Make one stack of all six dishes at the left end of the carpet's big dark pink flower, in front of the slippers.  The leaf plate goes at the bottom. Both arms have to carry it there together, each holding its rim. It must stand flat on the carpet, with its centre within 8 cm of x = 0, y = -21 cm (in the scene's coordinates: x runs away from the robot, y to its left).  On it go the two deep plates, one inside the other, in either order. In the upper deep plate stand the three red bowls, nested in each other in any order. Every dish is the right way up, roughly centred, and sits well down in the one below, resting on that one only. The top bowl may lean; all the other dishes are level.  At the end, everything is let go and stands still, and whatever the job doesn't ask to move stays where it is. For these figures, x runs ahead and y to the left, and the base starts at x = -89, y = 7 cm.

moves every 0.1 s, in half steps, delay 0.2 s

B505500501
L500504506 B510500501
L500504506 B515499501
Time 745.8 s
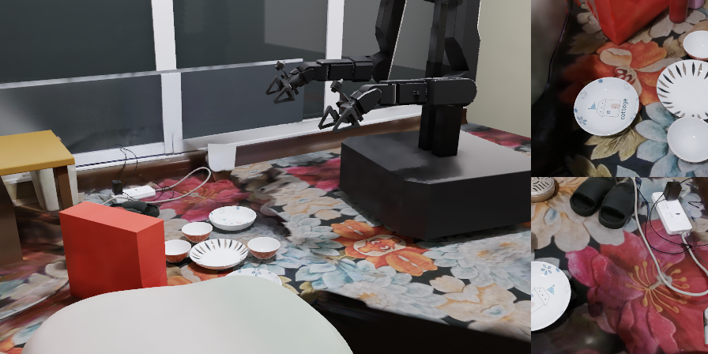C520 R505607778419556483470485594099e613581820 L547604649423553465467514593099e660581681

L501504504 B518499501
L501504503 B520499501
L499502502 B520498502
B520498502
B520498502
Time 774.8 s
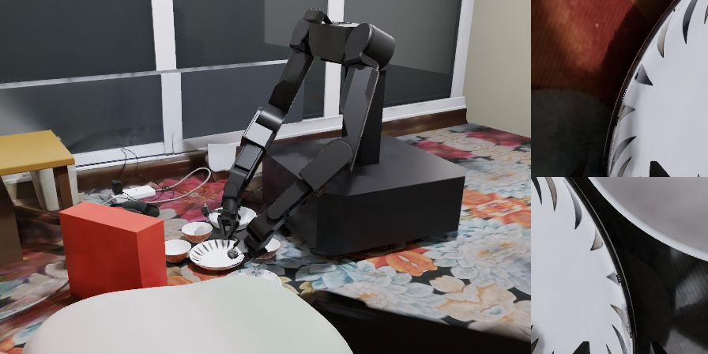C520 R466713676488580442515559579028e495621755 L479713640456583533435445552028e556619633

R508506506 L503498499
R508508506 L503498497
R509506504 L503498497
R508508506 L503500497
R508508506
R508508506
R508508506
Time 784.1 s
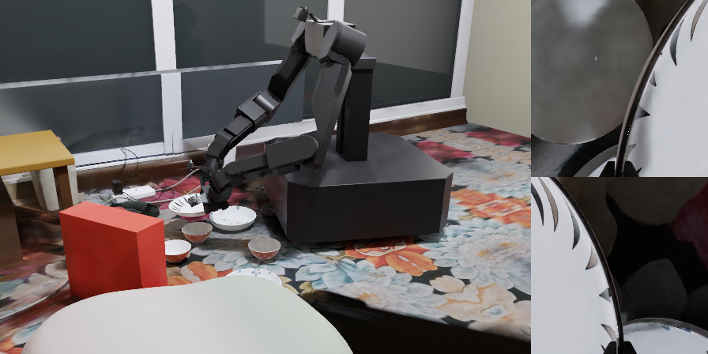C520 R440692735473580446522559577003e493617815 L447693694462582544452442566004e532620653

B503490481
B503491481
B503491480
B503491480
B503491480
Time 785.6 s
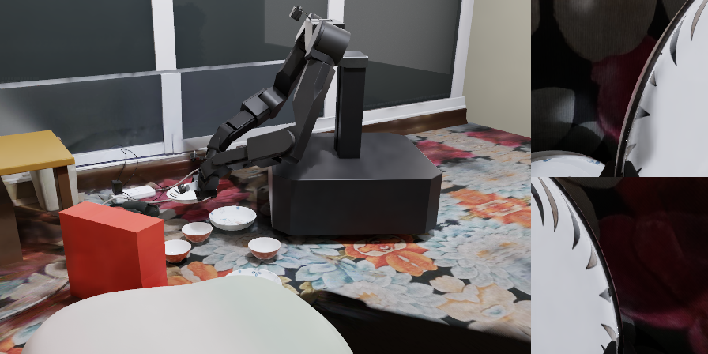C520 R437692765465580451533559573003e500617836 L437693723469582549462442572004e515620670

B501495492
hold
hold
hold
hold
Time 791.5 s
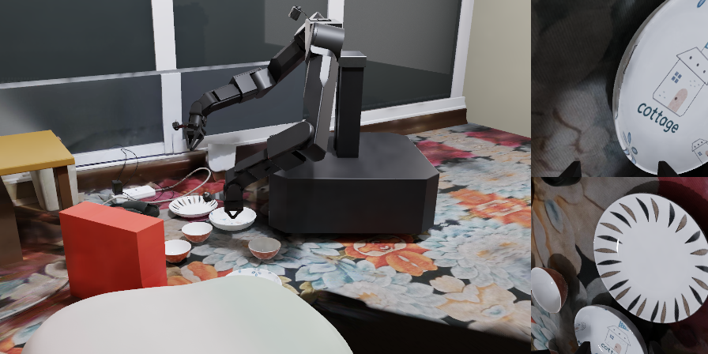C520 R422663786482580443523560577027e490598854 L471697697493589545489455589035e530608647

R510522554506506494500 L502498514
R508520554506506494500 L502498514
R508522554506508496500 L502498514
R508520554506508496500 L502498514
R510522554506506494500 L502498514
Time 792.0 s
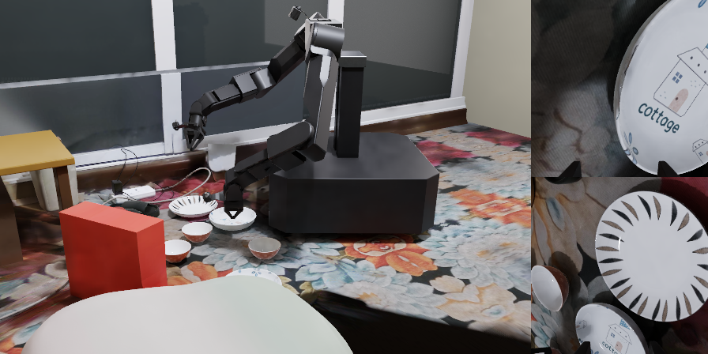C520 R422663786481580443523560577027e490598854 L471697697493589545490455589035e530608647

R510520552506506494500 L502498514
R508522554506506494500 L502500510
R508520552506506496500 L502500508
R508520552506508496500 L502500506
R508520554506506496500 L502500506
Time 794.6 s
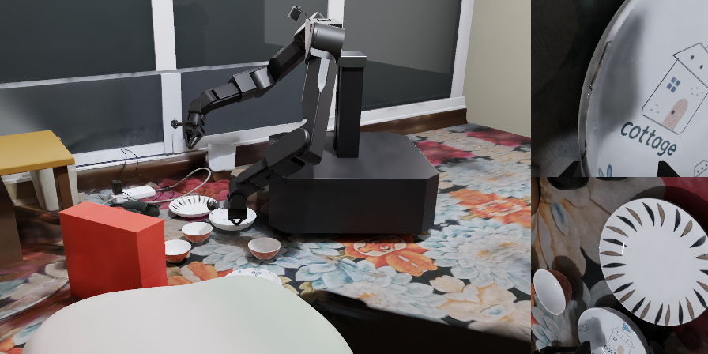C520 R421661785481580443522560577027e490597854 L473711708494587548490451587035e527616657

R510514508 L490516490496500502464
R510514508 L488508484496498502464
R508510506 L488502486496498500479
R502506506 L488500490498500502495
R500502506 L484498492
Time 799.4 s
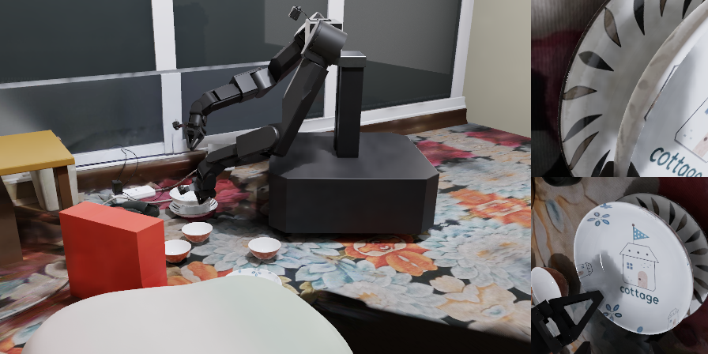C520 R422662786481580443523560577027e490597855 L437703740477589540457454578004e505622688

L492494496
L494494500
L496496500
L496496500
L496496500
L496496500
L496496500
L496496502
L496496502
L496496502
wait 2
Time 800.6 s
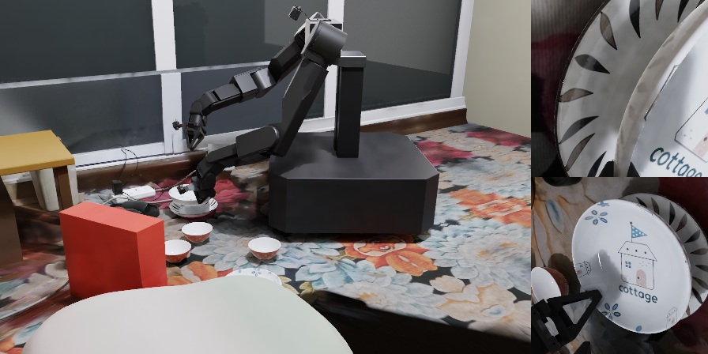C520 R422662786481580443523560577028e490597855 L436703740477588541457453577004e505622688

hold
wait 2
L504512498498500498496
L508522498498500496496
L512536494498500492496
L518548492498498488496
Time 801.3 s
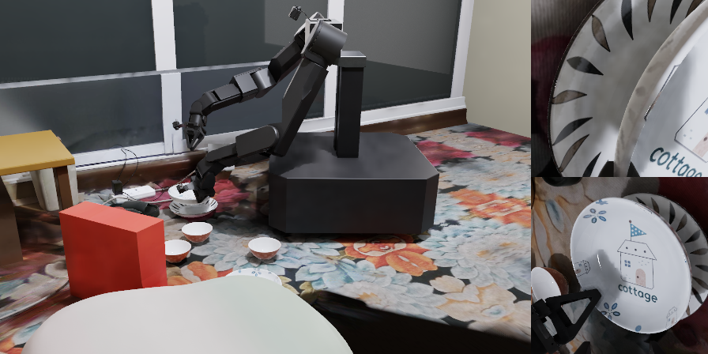C520 R422662786481580443523560577028e490597855 L435703739476588541458453577004e504622689

L518548500498498490496
L516544504498500494496
L512534506
L510528502
L510520502
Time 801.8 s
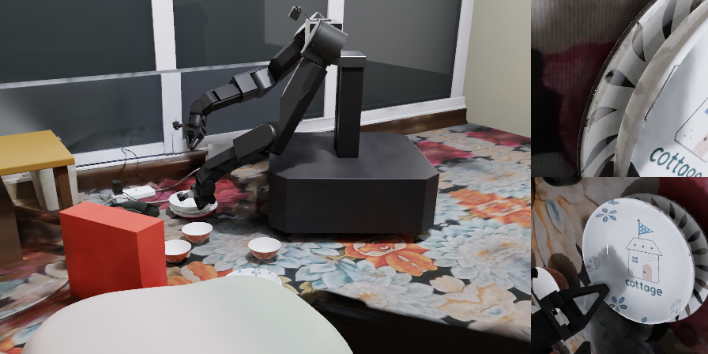C520 R422662786481580443523560577028e490597855 L436710738479589541455454577004e502621692

L510514502
L510510506498502498526
L508508506498502498526
L510508504498502496519
L516512500
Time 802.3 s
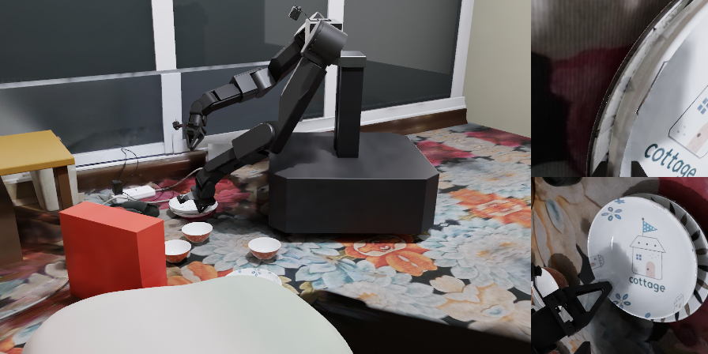C520 R422662786481580443523560577028e490597855 L435710739478589541456454577028e501621692

L522502492
L526490484
L532458474498500498500
L542438462
L553442437502492502500
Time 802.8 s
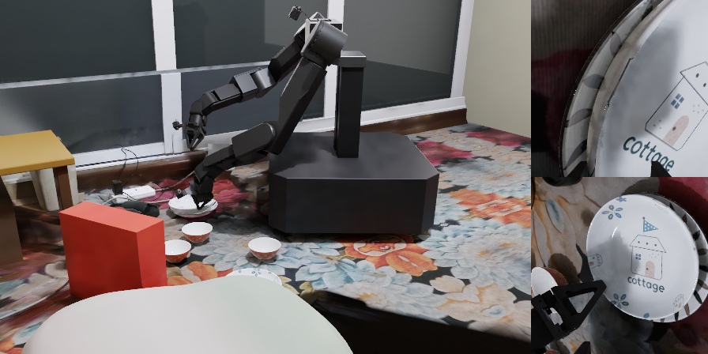C520 R422662786481580443523560577028e490597855 L436702735480590539454456577029e507621685

L563462411502484504500
L587494383498478498500
L591506375496476496500
L585500381498476496500
L583498383498478496500
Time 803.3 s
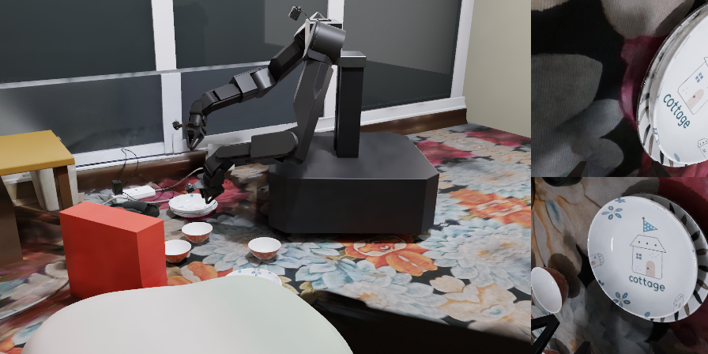C520 R422662786481580443523560577028e490597855 L448692714471588537445453569029e524621667

L583500377496476496500
L587504373496476496500
L587502375496476496500
L589504375496474494500
L587502375496476494505
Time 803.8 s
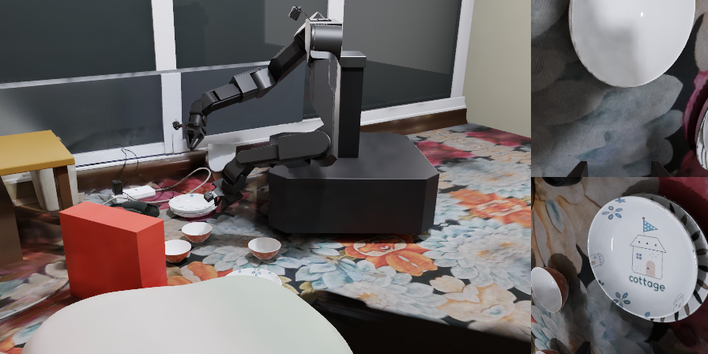C520 R422662786481580443523560577028e490597855 L463688686463588531432452555029e547615652

L587502373496476494505
L589502369496474494500
L591504369496474494500
L593506369496474492500
L595508365496472490500
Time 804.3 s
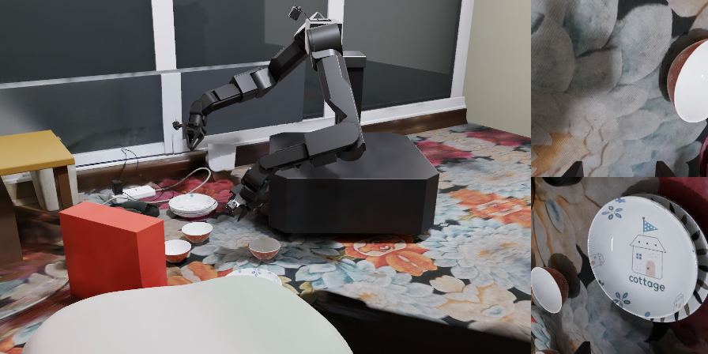C520 R422662786481580443523560577028e490597855 L477682657455586523424449540033e566606643

L598512359496472490500
L600512361496472488500
L598524363496470488500
L591530367496472490500
L563568407498478488500
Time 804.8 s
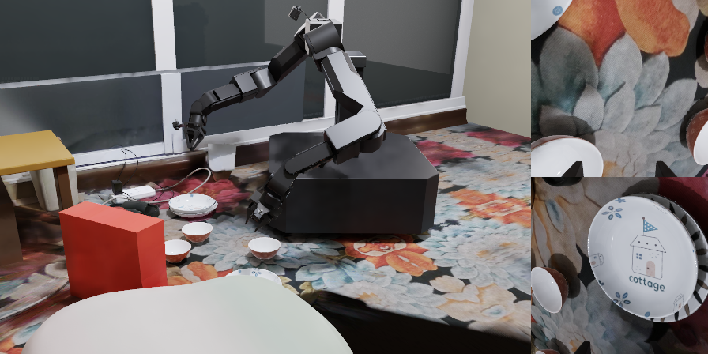C520 R422662786481580443523560577028e490597855 L493679626449585512418447522033e576599640

L537602446498486486500
L516598482500492488500
L524586500504492488500
L538560502502496486500
L538540498502496488500
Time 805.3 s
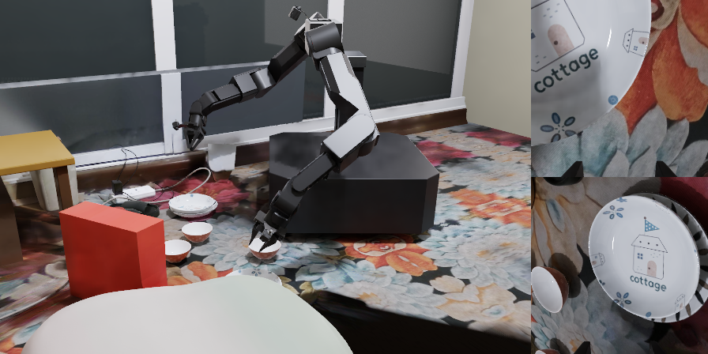C520 R422662786482580443523560577028e490597855 L493691615449585507416448516033e572602641

L532526500500498490500
L534526500500498490500
L532526500500498490500
L532526500500498490500
L530524500500500492500
L530524500500500492500
L532526500500498490500
L534526500500498490500
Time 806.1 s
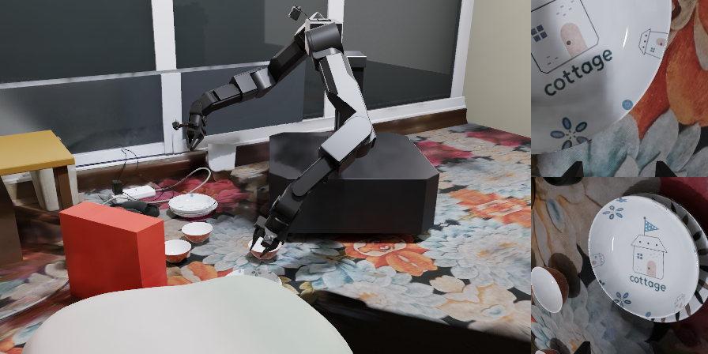C520 R422662786482580443523560577028e490597855 L493692615449586507416448516033e571603642

L532526500500498490500
L532526500500498490500
L532526500500498490500
L532526500500498490500
R504500514500502500500 L532526500500498490500 B501501506
R510500528500504500500 L530524500500498492500 B503501511
R516502538500506498500 L530524500500500492500 B504502516
R516502538500506498500 L528522502502500492500 B505502518
R514498528498504500500 L526522502502498492500 B506502519
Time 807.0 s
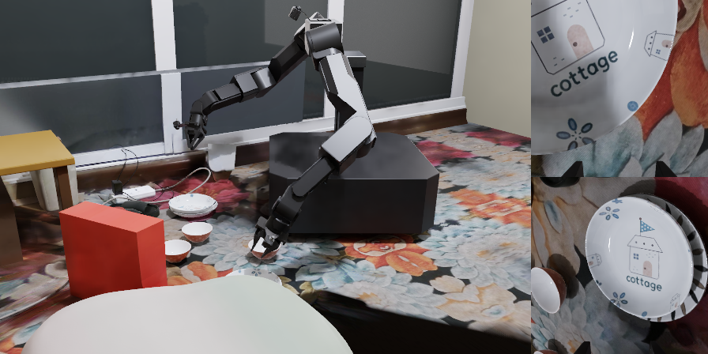C520 R423663789481581444525559577028e491597857 L496693614450586506415450515033e572603641

R516498528498506500500 L524520500500498494500 B506503520
R517500532498506500500 L522518502500498494500 B506503520
R517500533498506500500 L522518503500498494500 B506503520
R515498535 L522518503502500494500 B506503520
R516498533498504500500 L522518505502500494500 B506503519
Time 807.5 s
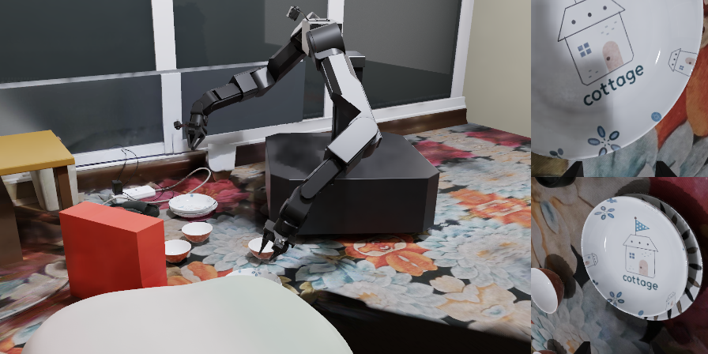C520 R423663789481581444524559577028e490597859 L502693609450587504414450510033e576603640

R516498533498506500500 L522518503500498494500 B506503519
R518500531498506500500 L520516503500498494500 B506503519
R518500531500506500500 L520516506 B506503519
R515498533 L520516506 B506504520
R515498534498506500500 L520516506 B506504520
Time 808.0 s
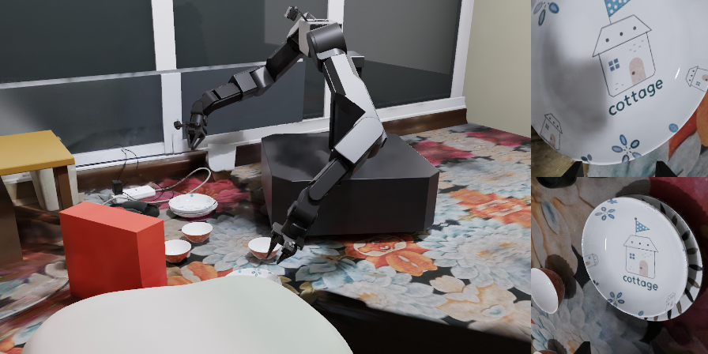C520 R423663789481581444524559577028e488596860 L507693605450587501413450506033e580603640

R514498534498506500500 L519516506 B506504520
R514500520 L519516506 B504503514
R505498507 L519516506 B503502508
R501496496 L517516506
R500498498 L519516507
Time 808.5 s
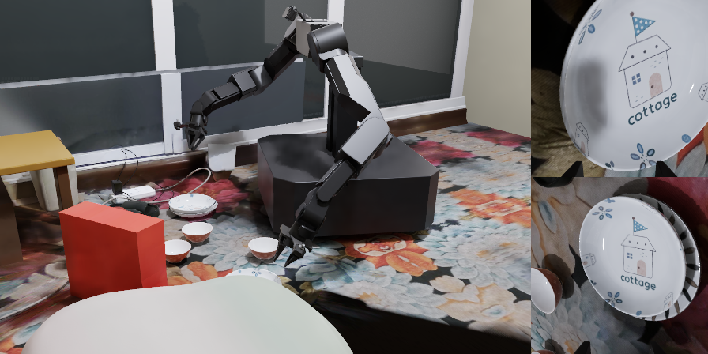C520 R423663788482581444524559577028e487595860 L512693602450587500413450503033e582603639

L517514506
L518514505
L516514504
L516532504
L516552502
L516576502503498494500
L520590503503498494500
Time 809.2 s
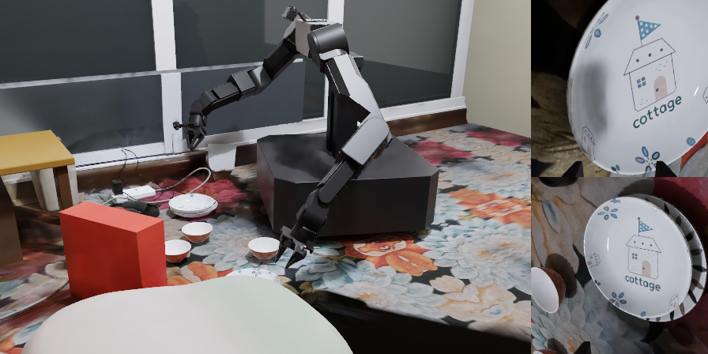C520 R422663788482581444524559577028e486595860 L511696601450587499414450504033e580605640

L520586501503494492500
L522578501503494490500
L518556503503496490500
L518542501503494490500
L520526503503498494466
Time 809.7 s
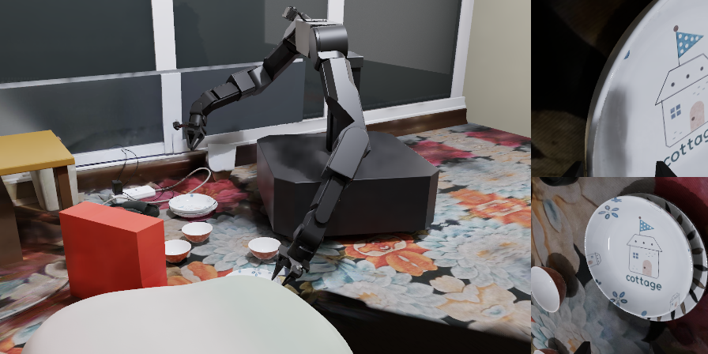C520 R423663787482580443524559577028e486596860 L509712601450587499413450503033e567611642

L520518505503498494466
L520514505501500494481
L509508505
L510508503
L510508503
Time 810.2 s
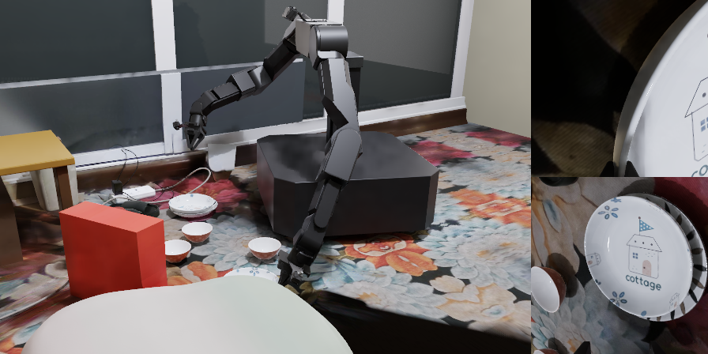C520 R423663788482580443524559577028e486595860 L511714601452587500413452502004e563612642

L510508503
L510508503
L508508503
L508508503
L508508503
L508508503
L508508503
L508506503
L508506503
L508506503
L508506503
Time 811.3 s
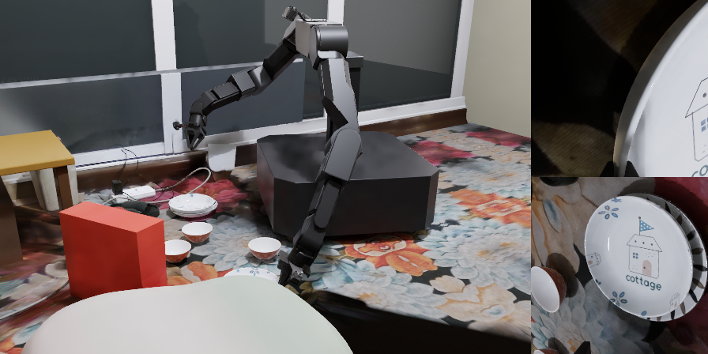C520 R423663788482580443524559577028e486595860 L511714601451587500413451502004e565612642

L508506503
L508506503
L508506503
L508506503
L508506503
L508506503
L508482503
L508460503
L506424501
L490392488497504508496
L454374498492510513496
L427376518492516515496
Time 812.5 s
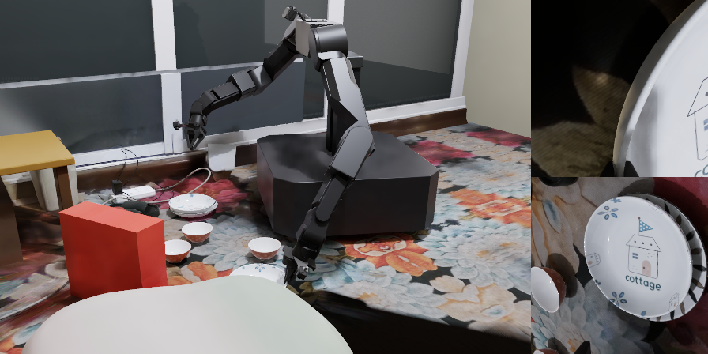C520 R423663788482580443524559577028e486595860 L518706605459591502409459498004e575609641

L408414566495522518496
L408448592496526514496
L418472607499526510496
L420484622503526508496
L414482621503524508496
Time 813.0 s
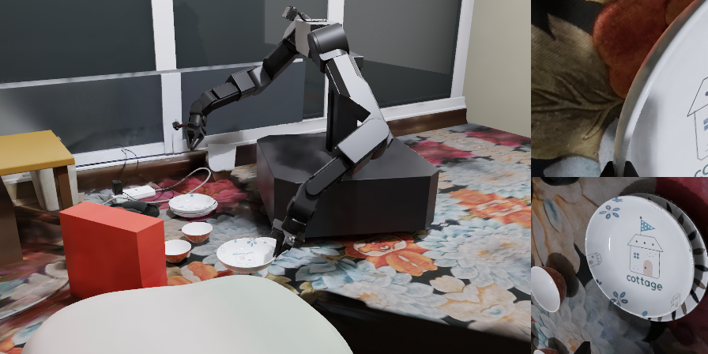C520 R422663787482580443523559577028e486595860 L505695621457590505411457512004e581606641

L403470611500524512496
L402466607500524514496
L407470610500524512496
L413474615501524510496
L412474617503524510496
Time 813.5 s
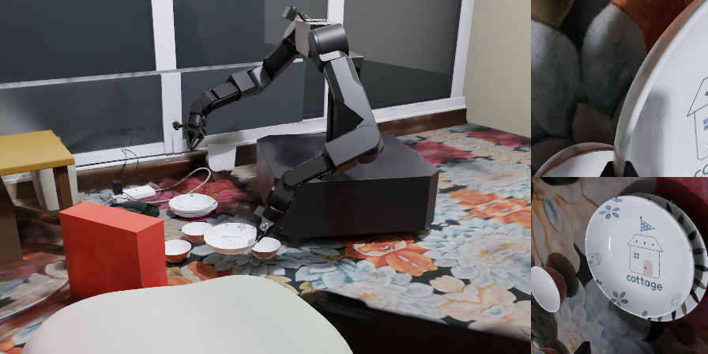C520 R422663787482580443523559577028e486595860 L490695647459590513414457528004e574613646

L411472614503524510496
L413472611503522510496
L415472613503522510496
L417474615503522510496
L417474615504522511496
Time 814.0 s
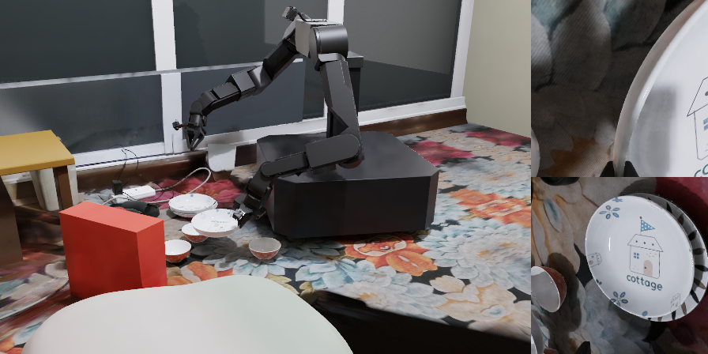C520 R422663787482580443523559577028e486595860 L476695671462590519420457541004e561620651

L417474613505522509496
L423478610503522507496
L426484608501520506496
L428486609503520507496
L428486609503520505496
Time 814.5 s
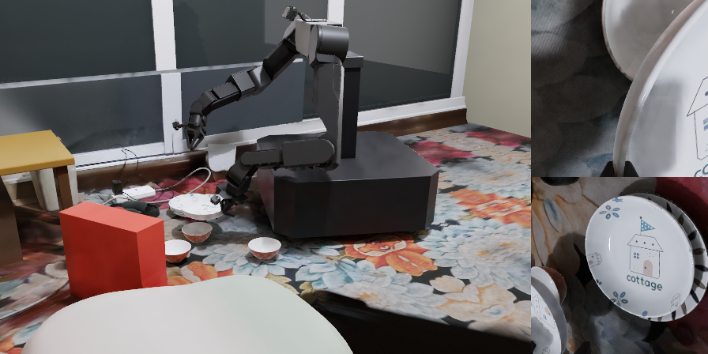C520 R422663787482580443523559577028e486595860 L460693698464589526429455555004e542625660

L428486607503520505496
L428486607503520505496
L430488607501520504496
L430488607501520504496
L441502588504516503496
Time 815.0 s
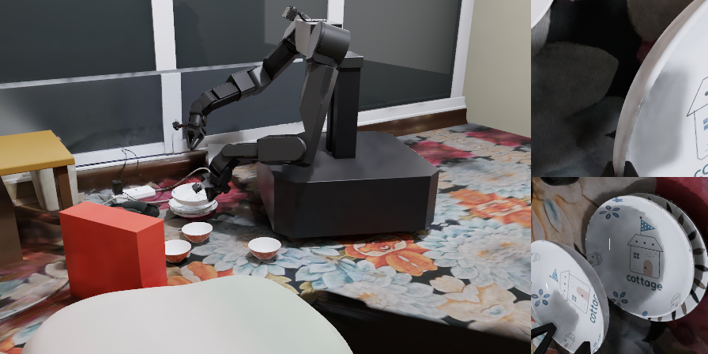C520 R422663787482580443523559577028e486595860 L443692727469589534442455567004e521626675

L451518570502512502497
L476530529
L492530503
L493512493
L490498497
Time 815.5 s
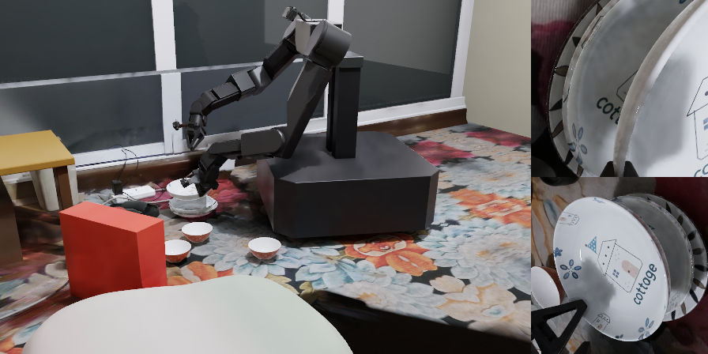C520 R422663788482580443524559577028e486595860 L438698739473589536447455572004e509624686

L485486506503500505496
L485486506503500505496
L485486506503500505497
L485484508503500505496
L483484508503500505496
L483484508505500505496
L483484508505500507497
L483482508503500507496
L487482508
